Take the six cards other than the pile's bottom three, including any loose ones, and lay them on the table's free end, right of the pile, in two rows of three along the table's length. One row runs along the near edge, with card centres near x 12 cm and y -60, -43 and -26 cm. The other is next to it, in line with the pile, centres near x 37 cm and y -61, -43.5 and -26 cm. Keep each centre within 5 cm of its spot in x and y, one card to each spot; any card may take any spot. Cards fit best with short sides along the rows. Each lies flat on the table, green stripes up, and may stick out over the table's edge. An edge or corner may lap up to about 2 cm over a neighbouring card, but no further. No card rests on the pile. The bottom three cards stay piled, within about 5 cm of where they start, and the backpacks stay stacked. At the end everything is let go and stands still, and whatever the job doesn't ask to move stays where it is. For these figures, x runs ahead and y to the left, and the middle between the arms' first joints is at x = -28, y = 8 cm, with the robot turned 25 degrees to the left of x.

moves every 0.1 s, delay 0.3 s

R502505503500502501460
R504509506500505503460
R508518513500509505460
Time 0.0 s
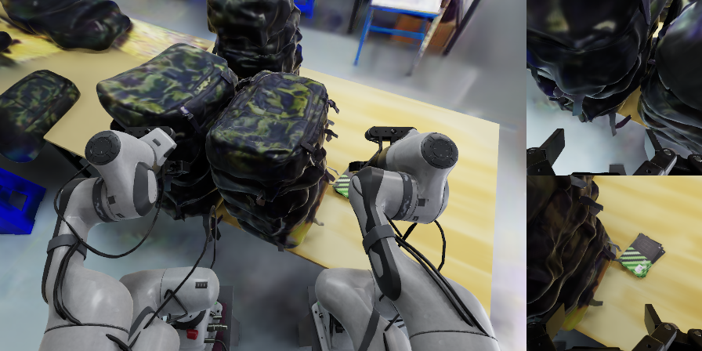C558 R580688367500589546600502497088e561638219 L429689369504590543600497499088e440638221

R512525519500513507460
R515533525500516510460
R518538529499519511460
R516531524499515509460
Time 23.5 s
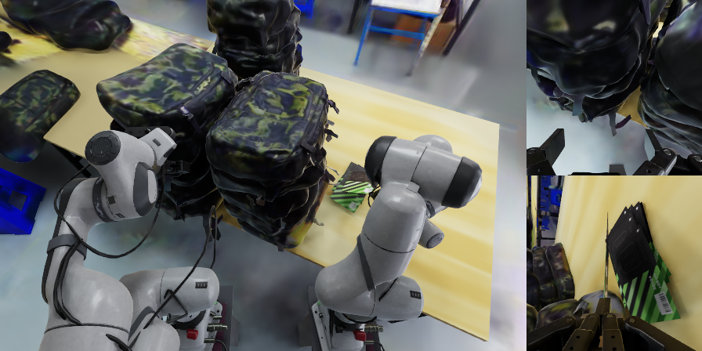C558 R616775394478557579519582446002e582630330 L429689369504590543600497499088e440638221

R491502496498498503498
R493501498499498503498
R496500500
R498500500
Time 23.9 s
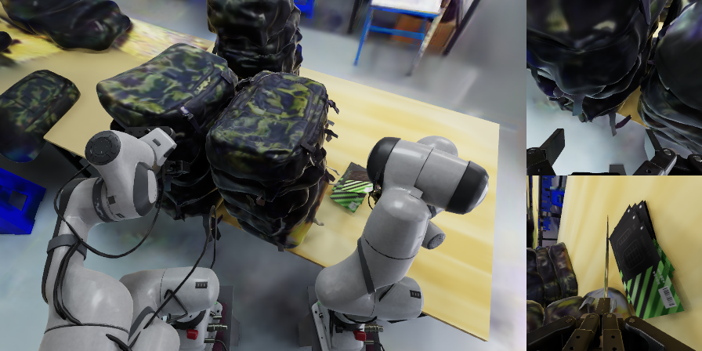C558 R615773392477557579518582446002e581627326 L429689369504590543600497499088e440638221

hold
hold
hold
hold
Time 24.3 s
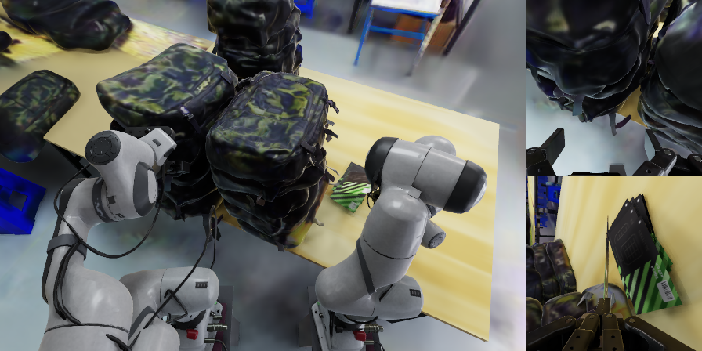C558 R613773392475558577517581444002e580627326 L429689369504590543600497499088e440638221

hold
R500502500
hold
hold
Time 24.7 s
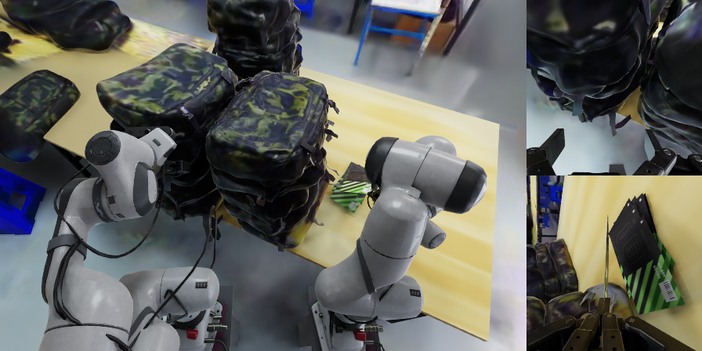C558 R613772392475557578517582445002e580627326 L429689369504590543600497499088e440638221

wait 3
R506500495
R510500488
R518500476500501499499
R525500467
R519499472
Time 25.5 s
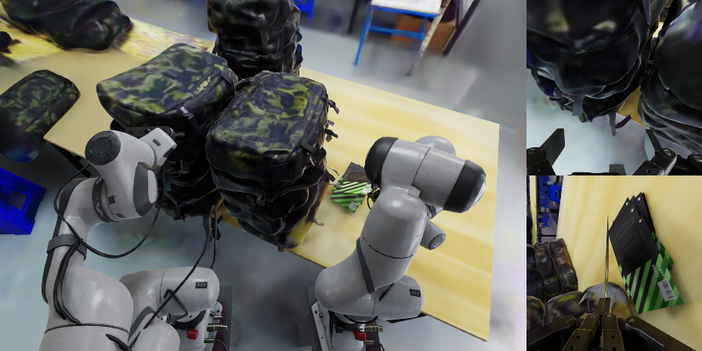C558 R613773391475557578517582445002e581627326 L429689369504590543600497499088e440638221

R520499470
R519499467
R521500464501500499499
R524500460
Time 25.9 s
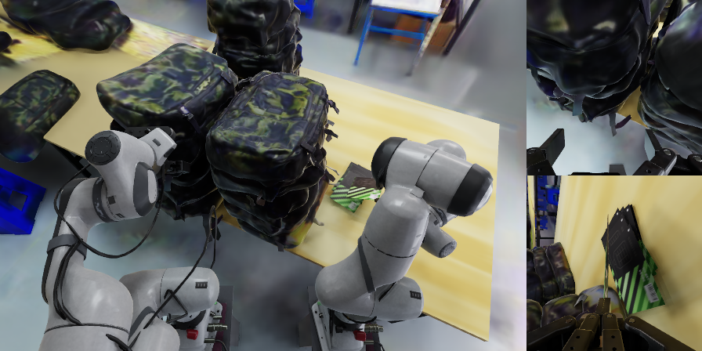C558 R620773384476558578516581444002e584628325 L429689369504590543600497499088e440638221

R525500459
R526500459501501499499
R518500471
R519501472
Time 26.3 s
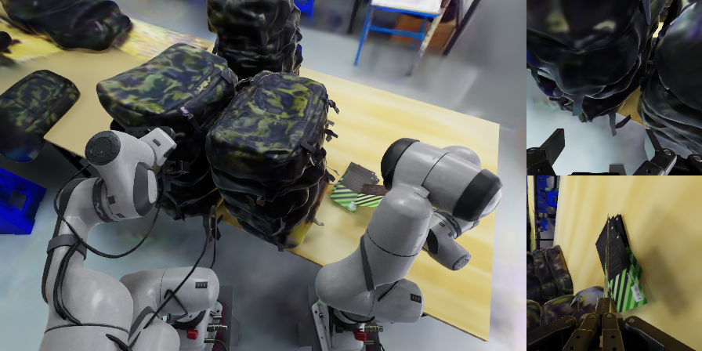C558 R629773372476558578515581444002e589628324 L429689369504590543600497499088e440638221

R521501472
R525501467
R521501474e518507495
R523502472501500498499e520507494
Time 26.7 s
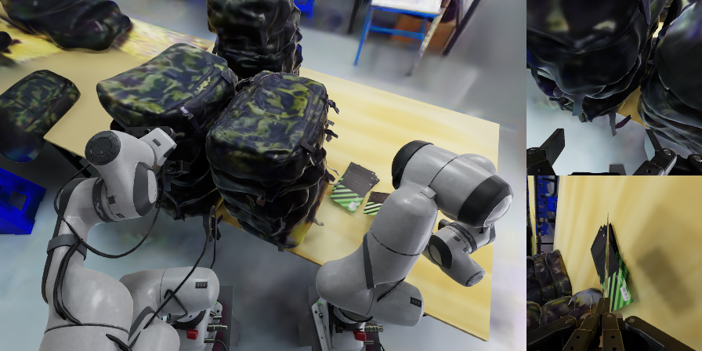C558 R634773363478558578514582444002e594629322 L429689369504590543600497499088e440638221

R524501470
R527501466
R522501474
R523501473
